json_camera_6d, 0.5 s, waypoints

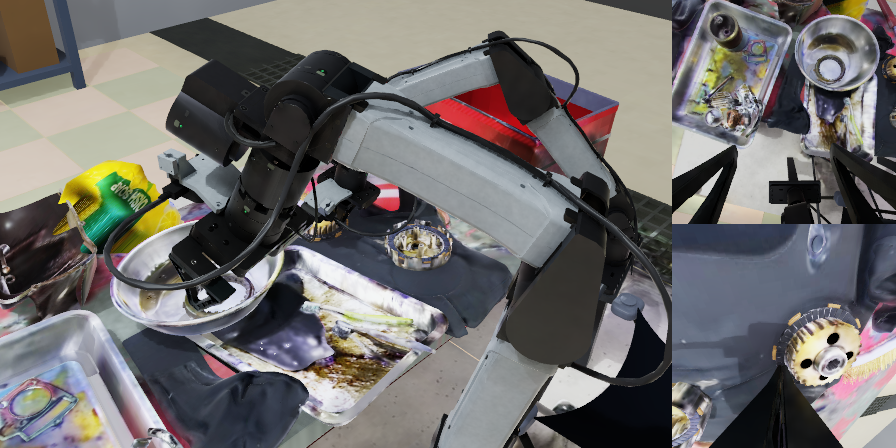R 9 -10 1241, -17 73 67, -78 -52 36, 2. L -110 49 684, -38 59 71, 54 -48 69, 98. Camera 741, 0 -82 -57
{"right": {"position": [0.009, -0.010, 1.241], "rotation": [-0.605, 0.455, -0.653, -0.777, -0.516, 0.360], "gripper": 0.002}, "left": {"position": [-0.110, 0.049, 0.684], "rotation": [-0.753, -0.643, 0.140, 0.541, -0.482, 0.689], "gripper": 0.098}}

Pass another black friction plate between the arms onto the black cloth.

{"right": {"position": [0.003, 0.000, 1.248], "rotation": [-0.619, 0.441, -0.650, -0.763, -0.532, 0.366], "gripper": 0.001}, "left": {"position": [-0.110, 0.049, 0.684], "rotation": [-0.753, -0.643, 0.140, 0.541, -0.483, 0.689], "gripper": 0.098}}
